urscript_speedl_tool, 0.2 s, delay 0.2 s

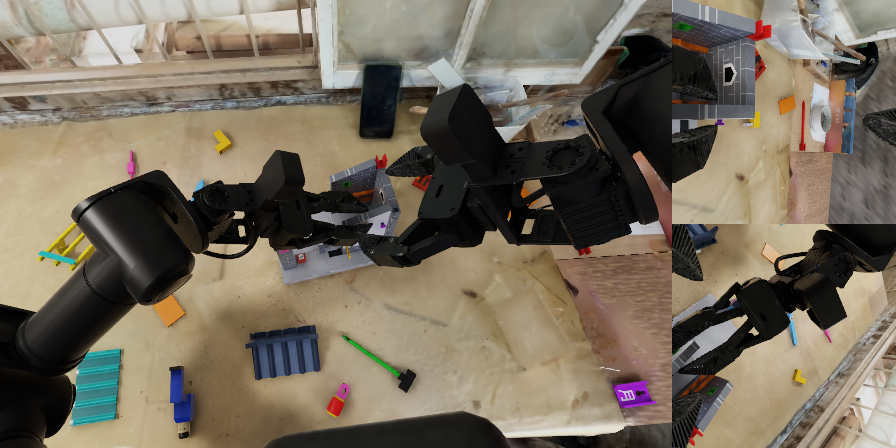R 37 444 224, -65 69 32, 43 -1 90, 95. L 47 566 259, 84 49 21, 24 1 -97, 25. Camera 718, 0 91 40, 100 0 0

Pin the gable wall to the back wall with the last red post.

speedl(in_tool([0.000, 0.000, 0.000, 0.00, 0.00, 0.00]), a=5) # right
rq_move(0) # right
speedl(in_tool([-0.002, -0.001, -0.032, 0.00, 0.00, 0.00]), a=5) # left
rq_move(187) # left
